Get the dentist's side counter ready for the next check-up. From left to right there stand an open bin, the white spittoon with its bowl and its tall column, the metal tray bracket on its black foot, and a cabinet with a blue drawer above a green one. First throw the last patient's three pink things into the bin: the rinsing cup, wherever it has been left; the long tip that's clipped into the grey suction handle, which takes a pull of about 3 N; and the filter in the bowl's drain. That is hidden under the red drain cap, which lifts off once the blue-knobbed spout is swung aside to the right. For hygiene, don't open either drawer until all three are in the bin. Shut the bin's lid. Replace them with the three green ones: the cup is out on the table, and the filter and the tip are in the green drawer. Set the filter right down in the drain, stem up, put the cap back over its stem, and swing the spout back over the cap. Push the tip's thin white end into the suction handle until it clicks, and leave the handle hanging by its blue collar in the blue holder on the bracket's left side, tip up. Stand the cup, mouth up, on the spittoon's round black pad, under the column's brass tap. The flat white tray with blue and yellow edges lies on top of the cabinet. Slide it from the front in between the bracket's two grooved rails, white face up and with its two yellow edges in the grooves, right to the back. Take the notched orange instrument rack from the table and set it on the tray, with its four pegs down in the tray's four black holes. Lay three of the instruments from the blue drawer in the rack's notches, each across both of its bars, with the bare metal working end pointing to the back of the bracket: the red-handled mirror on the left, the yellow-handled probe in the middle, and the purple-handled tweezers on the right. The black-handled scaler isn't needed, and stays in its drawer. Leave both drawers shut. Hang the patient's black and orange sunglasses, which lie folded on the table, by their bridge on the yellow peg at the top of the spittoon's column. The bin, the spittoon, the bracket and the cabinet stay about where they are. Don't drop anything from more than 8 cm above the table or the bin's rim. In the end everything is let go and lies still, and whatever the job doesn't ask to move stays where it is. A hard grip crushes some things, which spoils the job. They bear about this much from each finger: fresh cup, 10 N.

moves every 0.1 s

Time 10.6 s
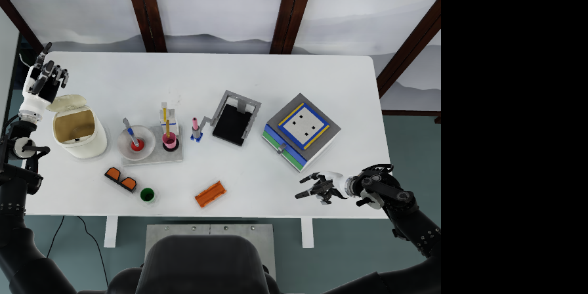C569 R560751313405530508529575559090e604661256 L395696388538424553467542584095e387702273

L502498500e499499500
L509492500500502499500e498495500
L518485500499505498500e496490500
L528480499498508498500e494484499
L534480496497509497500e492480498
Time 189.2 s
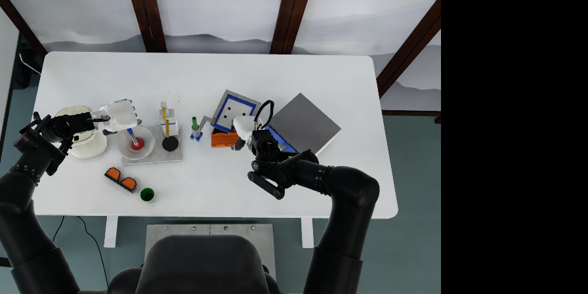C569 R514757356439580498501504600041e565669293 L431754362501600500592499540062e402671287

R514484547504524500490e473497506
R511481541504522501490e475497504
R507481534503519502490e477498503
R505483526503516503490e481498502
R502487518502511502490e485499501
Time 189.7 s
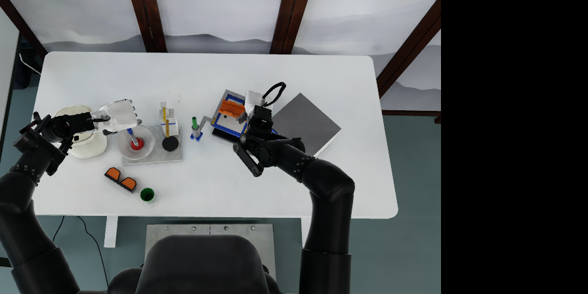C569 R520749374440577523537500593041e554668295 L431754362501600500592499540062e402671287

R500491511502506501490e491499501
R500496504e496500500
hold
hold
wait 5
R500506500
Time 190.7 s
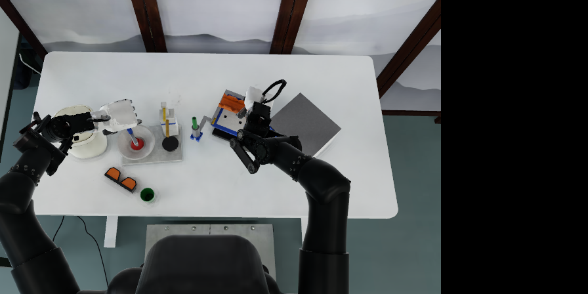C569 R520747376441576527540499592041e552668295 L431754362501600500592499540062e402671287

R500512500
R500515499
R500516498500500499490e490506502
R499516499e488507501
R494512499
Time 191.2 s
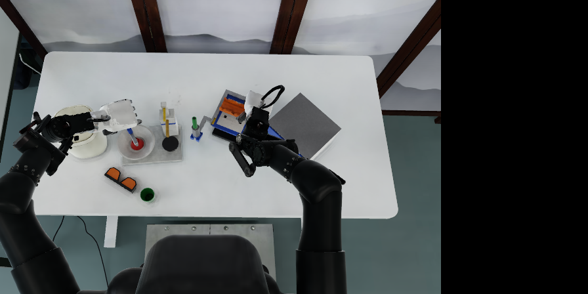C569 R520754376441576527540498592041e549671296 L431754362501600500592499540062e402671287

R498514499
R500517499499501499490
R499516499
R498512498
R499510499
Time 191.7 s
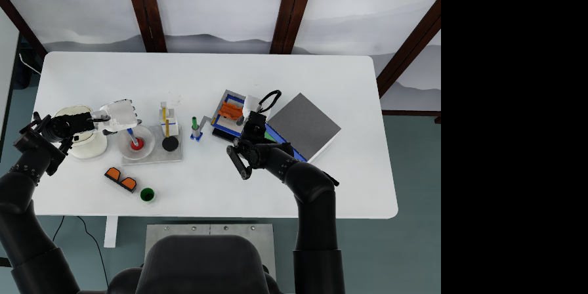C569 R520760375442577527541499591041e548676297 L431754362501600500592499540062e402671287

R500508500
R500509499
R500506499
R500504500
R500503500500500500524
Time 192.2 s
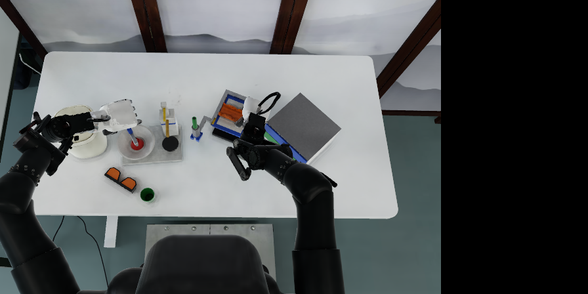C569 R520762375442577527541499591041e547678297 L431754362501600500592499540062e402671287

R500502500500500500524
R501502499500500500520
R500502499500500500506
hold
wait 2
R500495499
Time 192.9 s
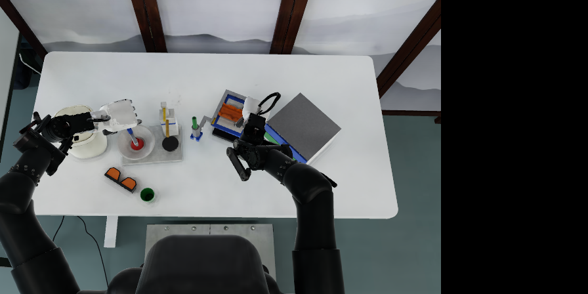C569 R520762375442577527541498591055e547677297 L431754362501600500592499540062e402671287

R500489500
R500489501
R500487502e497487499
R500485500e497485498
R496485501
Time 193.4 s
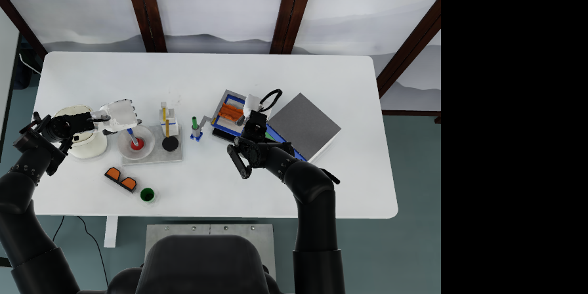C569 R520757375442577527541499591055e547673296 L431754362501600500592499540062e402671287

R498486501
R500485501
R500486502
R499486502
R499485500
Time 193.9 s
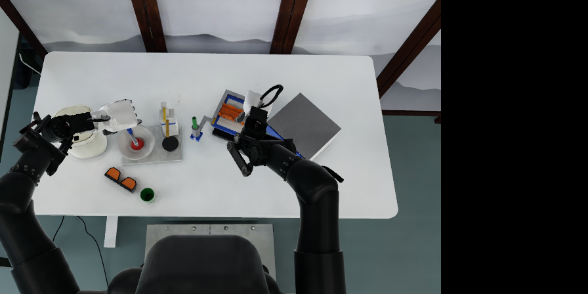C569 R520752375443577527541499591055e547669295 L431754362501600500592499540062e402671287

R499486501
R500485501501500500464
R500484500500500500464
R499488501500500501486e495489497
R499494502e494493498
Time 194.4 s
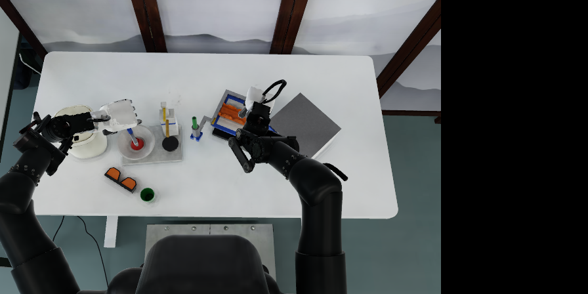C569 R520747375442577527541499591022e547664294 L431754362501600500592499540062e402671287

R496496501
R498497500
R499498500
hold
hold
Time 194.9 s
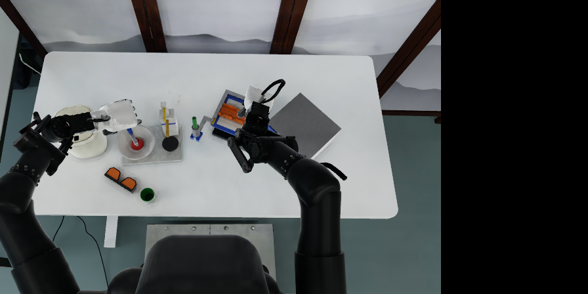C569 R520746375442577527541499591022e547663294 L431754362501600500592499540062e402671287

hold
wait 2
R498503494498500503500e505499500
R492510478491500511500e518497499
R484512460485500521500e533496497
R480506452484500526500e542496495
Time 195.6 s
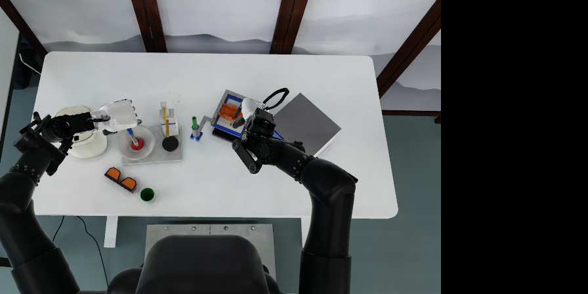C569 R513749364426566516537520591022e554662294 L431754362501600500592499540062e402671287

R479496456486500525500e541497493
R487492472491500517500e528498494
R497496489496500507500e513499497
R501499498
hold
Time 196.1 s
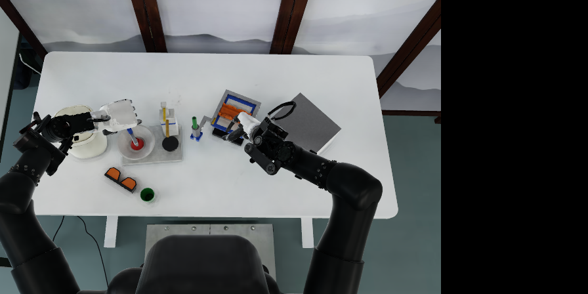C569 R508747354415551509531536588022e564661292 L431754362501600500592499540062e402671287

hold
hold
R499503497499500501500e502502500
R494509491495501505500e503507502
R486517481489502510500e505514503
R480522472484504514500e508522504
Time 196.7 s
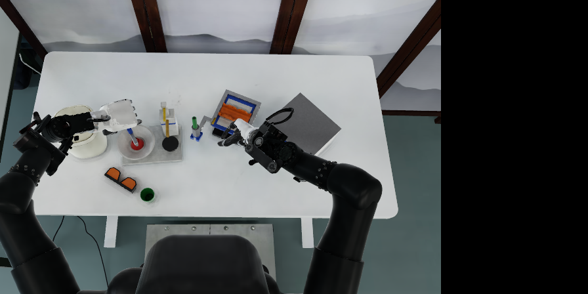C569 R503750349410543506528548583022e565666292 L431754362501600500592499540062e402671287

R475524465479506519500e511528503
R471524459475507523500e513534502
R468518459473509526500e515540500
R467510461471511530500e516544497
R470502467470514533500e517547492
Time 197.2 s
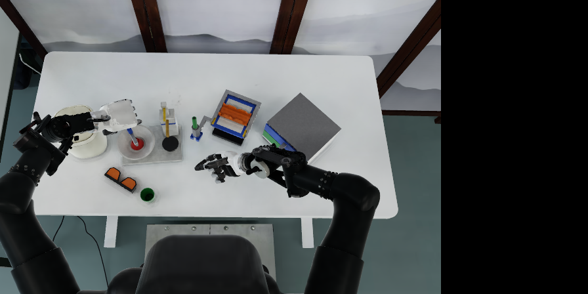C569 R485755330401498511503588547022e572683292 L431754362501600500592499540062e402671287

R476494478470518535500e518549487
R487489490470521536500e518549482
R500487504471524536500e518548477
R515489517473528535500e517547472
R532495526474531534500e517544467
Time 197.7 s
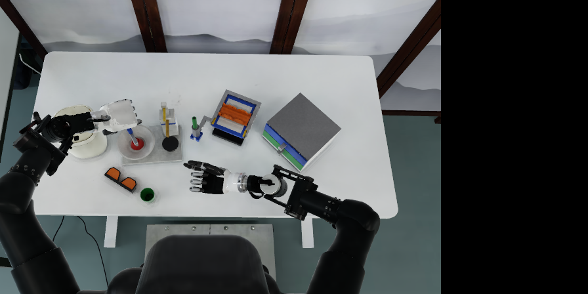C569 R482745332435455561451586512022e580706282 L431754362501600500592499540062e402671287

R549504530475532532500e515540464
R564515531478534529500e514535462
R575525528480535525500e512531460
R580532520481534521500e511526460
R583538511483533518500e509521462
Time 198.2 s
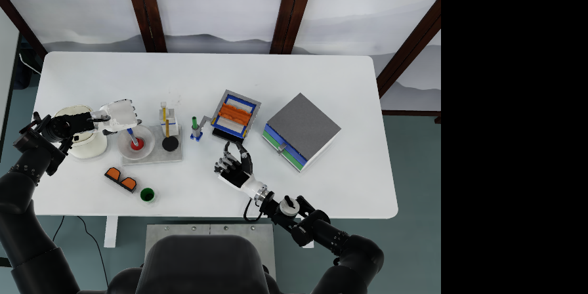C569 R517751348507467594424560527022e586722264 L431754362501600500592499540062e402671287

R580539501485530515500e507516465
R572538494488526511500e506512469
R559532490490521507500e504508475
R544525490492516505500e503505481
R526515492496509503500e502503489
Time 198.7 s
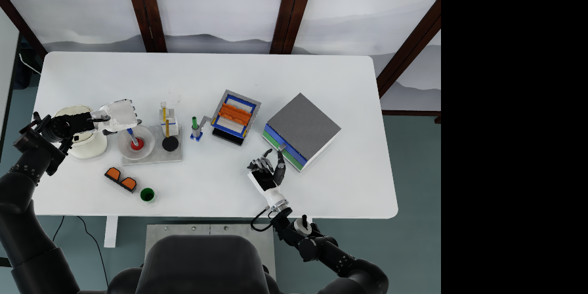C569 R547765346547487587429553546022e589727251 L431754362501600500592499540062e402671287

R509507496498503501500e500502496
R503502499
hold
hold
hold
hold
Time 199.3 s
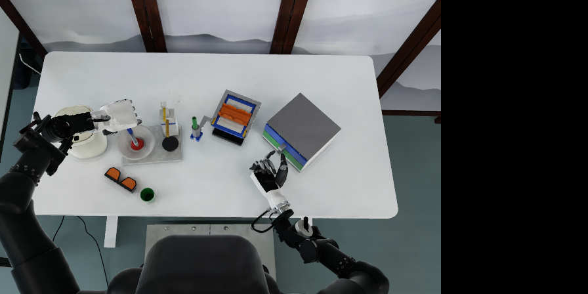C569 R548766345549489587430554547022e589727250 L431754362501600500592499540062e402671287

R502500503500500500518
R504499506500500500518
R505498509501500500510
R505497509
R505498510
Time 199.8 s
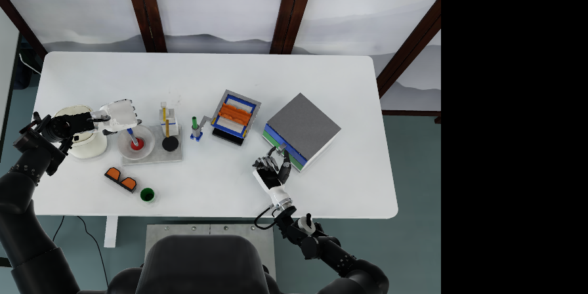C569 R551766348549488587430554547033e589727251 L431754362501600500592499540062e402671287

R505498510
R503498507
R501499504
R499499502500500500464
R499499501500500500464
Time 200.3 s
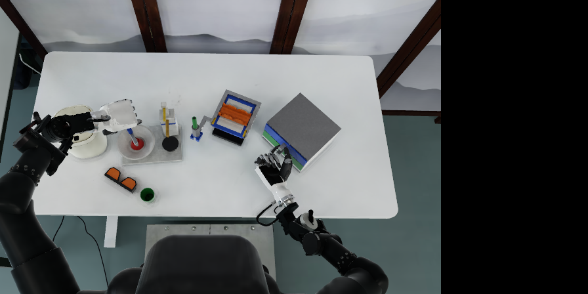C569 R552766350549488586430554547016e589727252 L431754362501600500592499540062e402671287

R499499501500500500488
R499499501500500500488
R498499501500500501488
R498499501
hold
R494499497
R490499493
R486499489
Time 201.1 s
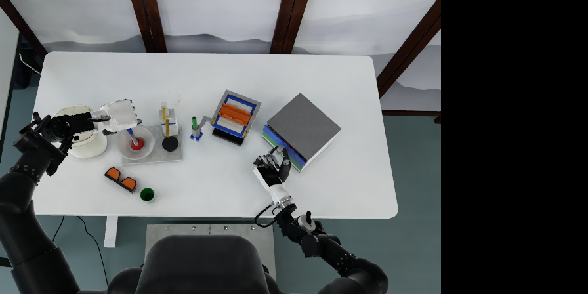C569 R551766349550489586430554547016e589727252 L431754362501600500592499540062e402671287

R486499490
R487499490
R486499490
R486499489
R487499490
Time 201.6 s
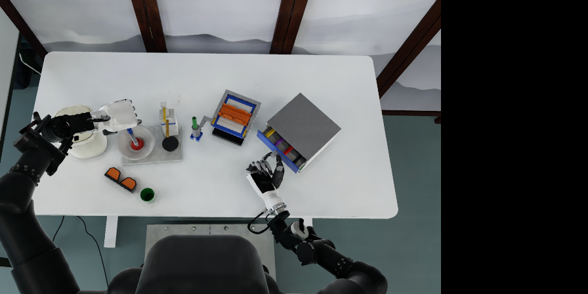C569 R545766344550489586430554547016e588728250 L431754362501600500592499540062e402671287

R487499490
R486499489
R486499489
R487499490
R487499490
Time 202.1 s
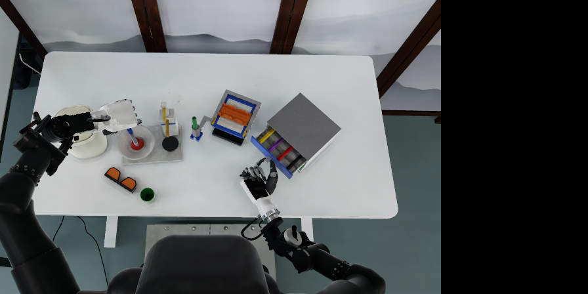C569 R540766339549489586430554547016e587729249 L431754362501600500592499540062e402671287

R486499489
R486499489
R487499490
R487499490
R487499490
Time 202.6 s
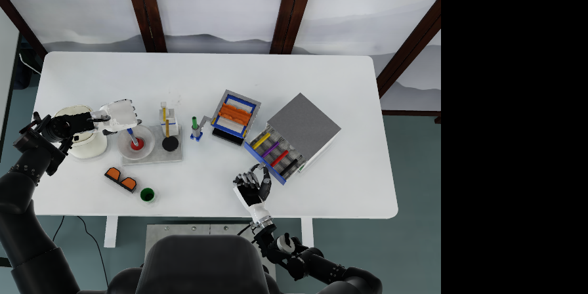C569 R535766334549489586430554547017e586731247 L431754362501600500592499540062e402671287

R488499491
R488499492
R489499492
R493499495
R496499498
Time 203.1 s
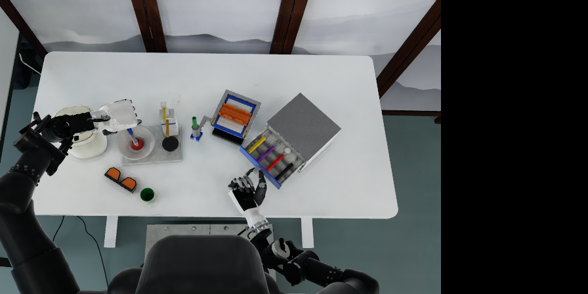C569 R532766331549489586430554547017e585732246 L431754362501600500592499540062e402671287

R497499499500499500524
R497499499500499500524e498502495
R497499499500499500517e498503495
R500503498500501501505
hold
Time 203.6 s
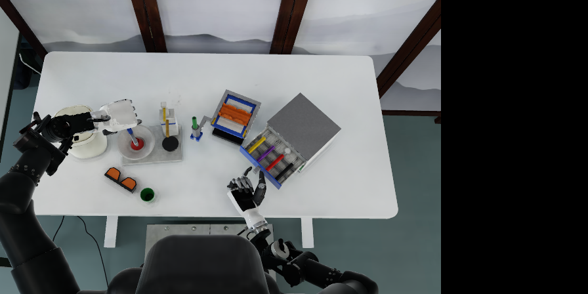C569 R531765331549488586429553547031e584732245 L431754362501600500592499540062e402671287

hold
hold
R498500498
R496500495
R496500494
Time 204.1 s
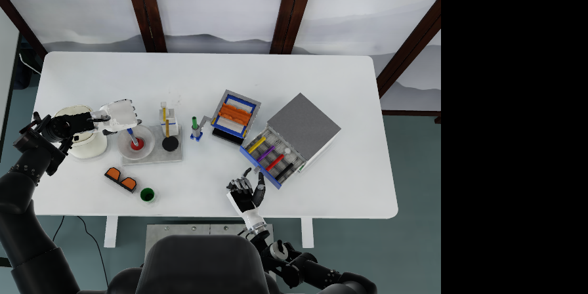C569 R530766330549488586430553547031e584733245 L431754362501600500592499540062e402671287

R496500494
R497500496
R497500496
R497500496
R496500495
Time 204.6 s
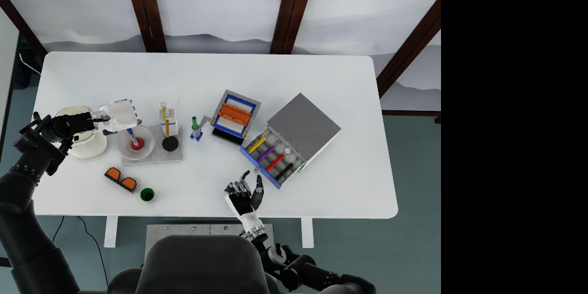C569 R529766328549488586430553547032e583733244 L431754362501600500592499540062e402671287

R497500496
R497500496
R497500497e498503492
R497500497e498503491
R498502496
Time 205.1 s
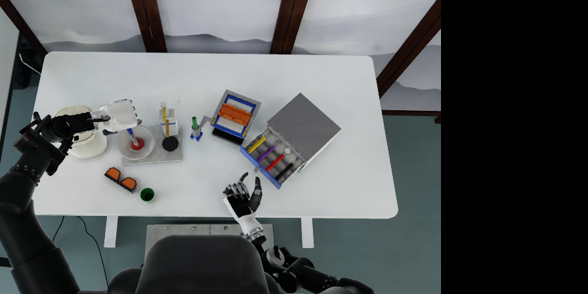C569 R528766326549488586430553547032e582734242 L431754362501600500592499540062e402671287

R499501498
R499495500500500500475
R499490500500500500475
R500492500500500500490
R502496501
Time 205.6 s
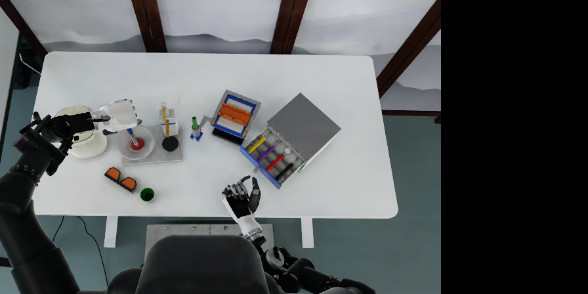C569 R527764326549489586430554547009e583734241 L431754362501600500592499540062e402671287

R501499501
hold
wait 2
R499497501502499500500e500500501
R495492502504497499500e501499503
R490485504506495497500e502498505
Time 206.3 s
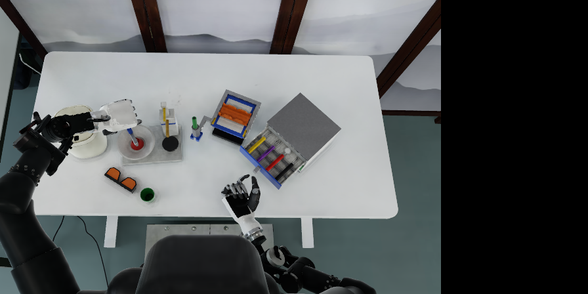C569 R526762326547485587429553547009e583734242 L431754362501600500592499540062e402671287

R485477504509492496500e502497508
R479470504512490495500e503496510
R474465502515488494500e503495513
R470461499517485493500e504494515
R467459495519484491500e504492516
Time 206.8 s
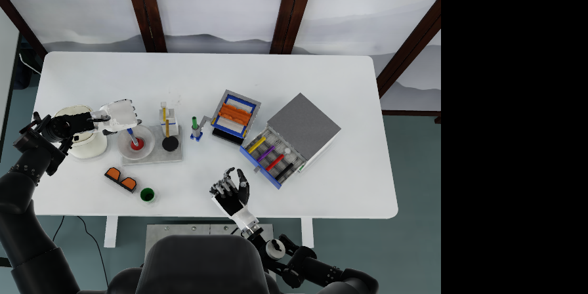C569 R513745327524458588425549544009e585731248 L431754362501600500592499540062e402671287

R465458490521483489500e504491518
R462458484523481488500e504490519
R462461479525481487500e504488520
R462467473526481485500e504487521
R463472468527480484500e504485521
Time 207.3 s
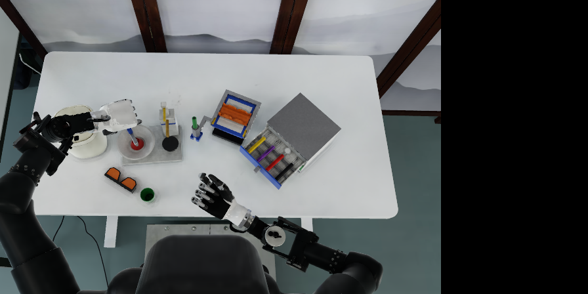C569 R493726315482423562422550539009e587726257 L431754362501600500592499540062e402671287

R467480464528480482500e504484521
R471489462530481481500e504482521
R475498463530482480500e504481521
R481507466531483479500e503480520
R487515469532484478500e504478519
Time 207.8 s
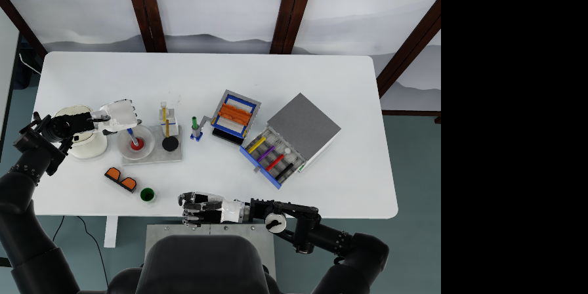C569 R479725295440420503428556542009e588717267 L431754362501600500592499540063e402671287

R493521477532485477500e503477518
R499525484532487477500e503476517
R505527494532489478500e503476516
R510529502532490478500e502476514
R513528511532492479500e502476513
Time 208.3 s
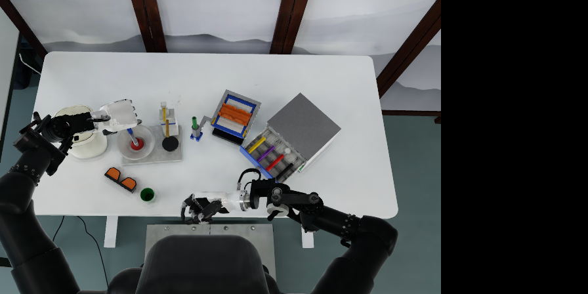C569 R481740290420466451441553560009e589706275 L431754362501600500592499540063e402671287

R516524519532493480500e501477511
R518519526531494481500e501477510
R519514532530495482500e501477509
R519509535529496484500e501479507
R519504537527497486500e501480505
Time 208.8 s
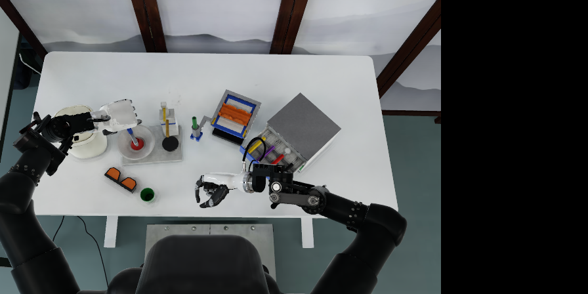C569 R490749305423524440448532579009e590695280 L431754362501600500592499540063e402671287

R518499536525498487500e501481504
R516494536523499488500e501482503
R514491533521499490500e501484503
R512490529519499492500e501486502
R510490524515499494500e501488501
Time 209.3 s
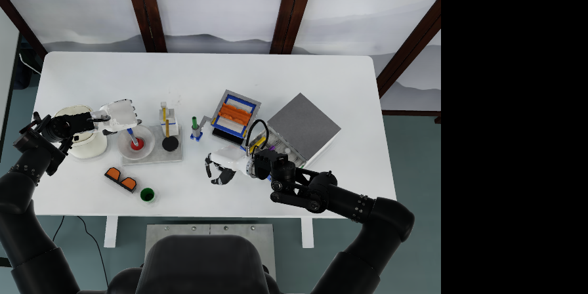C569 R497747321432558455450510586009e590688281 L431754362501600500592499540063e402671287

R508491519512500495500e501491500
R507492515509500496500e501494500
R504495508505500498500e500496500
R502498503e500498500
hold
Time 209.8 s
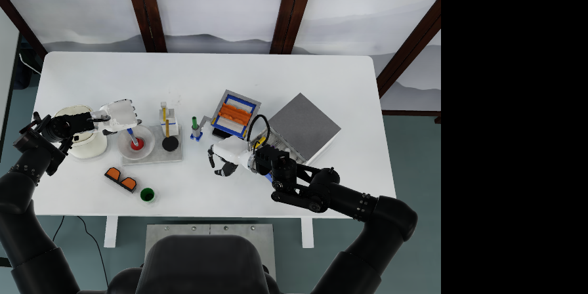C569 R499744326435565461451502587009e590685281 L431754362501600500592499540063e402671287

hold
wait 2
R503502503502499498500e499499501
R510508511506498494500e499499501
R520514522511496490500e498498502
R528520528514494485500e497497502
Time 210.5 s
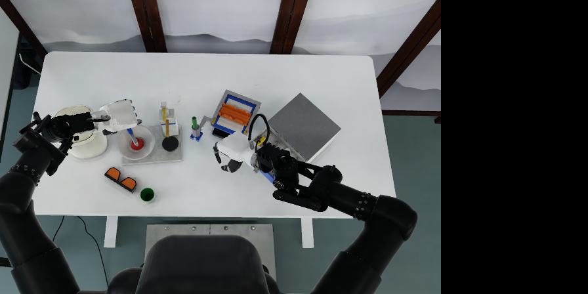C569 R506749332445577467447498585009e590685282 L431754362501600500592499540063e402671287

R535521532516493482500e497497503
R538521532516492480500e497497503
R540519531515491479500e496497503
R537515526512492480500e496497503
R531510520509494484500e497497502
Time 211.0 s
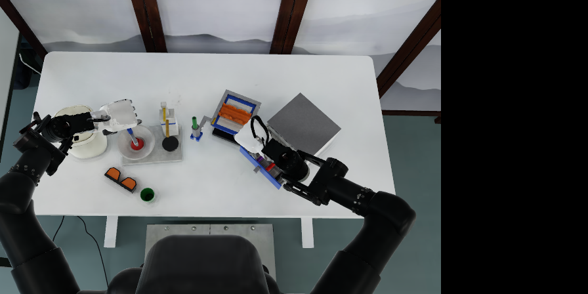C569 R525758347481597485434498575009e588683283 L431754362501600500592499540063e402671287

R519506512505496490500e498498502
R506502505502498496500e499499501
hold
hold
hold
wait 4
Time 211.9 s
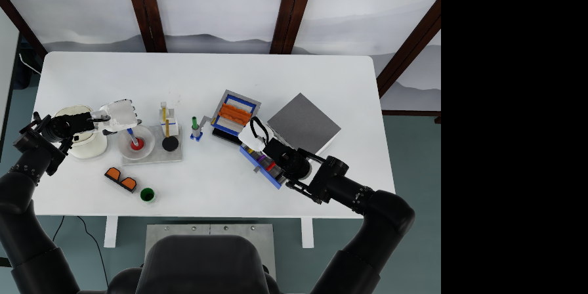C569 R528759349487598488431500573009e588683283 L431754362501600500592499540063e402671287

R500506500500501500519
R501512500500501500519
R500515499499500500511
R500514499
R499508499
